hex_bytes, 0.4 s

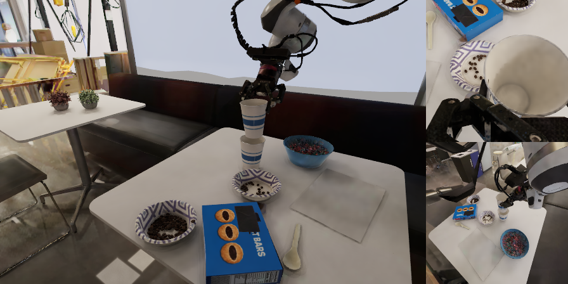R 134 227 745, -40 72 -57, -82 0 57, 82. Camera 444, -1 42 91, 100 1 0

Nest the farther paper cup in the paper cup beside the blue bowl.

6458039C78008008000E5
